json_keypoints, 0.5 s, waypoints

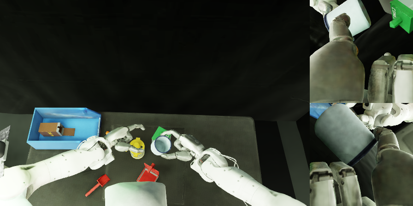R 424 -87 251, -1 92 -38, -100 -2 -1, 72, tips -63 -53 199, -64 -141 198, -28 -80 96, -7 -84 89, 10 -90 78. L 458 17 217, -9 -87 -49, 99 -1 -16, 93, tips -57 43 197, -58 151 197, -26 77 97, -6 78 93, 13 85 83. Camera 68 -38 1311, 47 0 -88, 1 -100 1
{"right": {"points": [425.8, -198.2, 297.0, 470.5, -86.5, 251.6, 378.3, -88.0, 250.7], "thumb": [-62.9, -53.2, 199.1], "index": [-63.6, -140.7, 198.1], "middle": [-27.6, -79.8, 96.4], "ring": [-7.1, -83.6, 89.1], "little": [10.1, -90.0, 78.4]}, "left": {"points": [468.9, 121.6, 275.8, 513.2, 16.7, 207.9, 402.2, 18.3, 226.4], "thumb": [-57.0, 42.5, 197.0], "index": [-57.6, 151.3, 196.9], "middle": [-25.5, 77.1, 97.0], "ring": [-6.0, 78.4, 92.8], "little": [12.9, 84.8, 83.2]}}

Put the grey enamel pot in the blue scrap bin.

{"right": {"points": [385.8, -98.9, 252.3, 419.9, 20.8, 270.0, 345.0, 18.8, 269.4], "thumb": [-63.0, -52.8, 199.1], "index": [-63.4, -140.4, 198.1]}, "left": {"points": [461.2, 202.4, 275.0, 459.0, 75.0, 236.5, 357.2, 119.6, 267.4], "thumb": [-57.0, 42.6, 197.0], "index": [-57.5, 151.2, 197.0], "ring": [-6.1, 78.5, 92.8]}}
